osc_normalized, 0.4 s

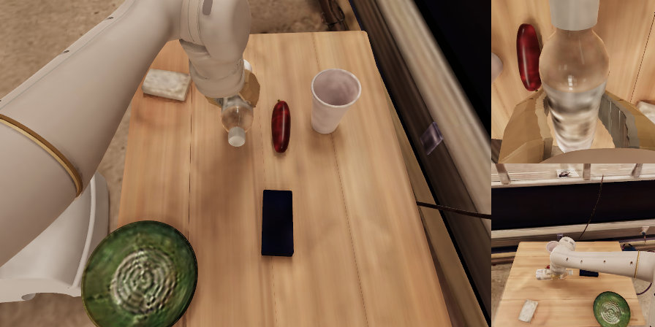R 554 68 119, 13 18 -98, -99 6 -12, 67. Camera 540 -360 680, 3 46 -89, 100 -8 -1

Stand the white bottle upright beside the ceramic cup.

[0.291, -0.325, 0.134, -0.521, -0.249, 0.356, 0.74]
